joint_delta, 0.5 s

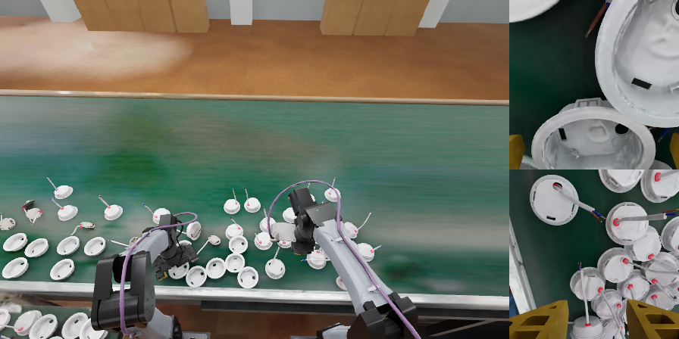R joints 17 83 74 -69 1 -70, 274 -147 184, 20 4 -98, 98 -4 20, 35. L joints 10 91 46 -45 0 -24, 237 274 25, 0 0 -100, 56 -83 0, 92. Camera -72 -12 902, 68 2 -74, 3 -100 1

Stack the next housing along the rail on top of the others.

R500500500500500500501 L502505500494498507501
